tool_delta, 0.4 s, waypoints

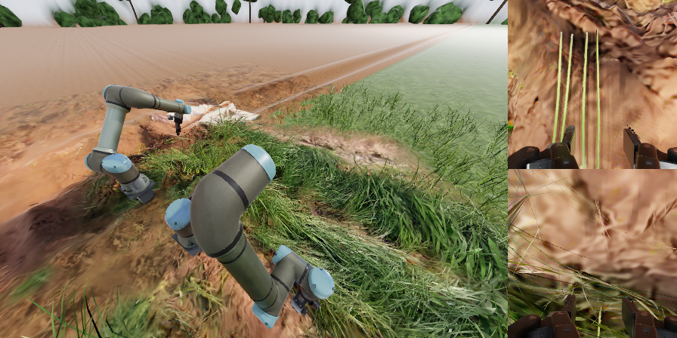R 207 887 75, 0 100 0, -66 0 75, 48. L -776 815 1316, -33 92 -20, -52 0 85, 49. Camera 969, 0 71 70, 100 0 0

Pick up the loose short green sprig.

R461529501500500500536 L500500500500500500501
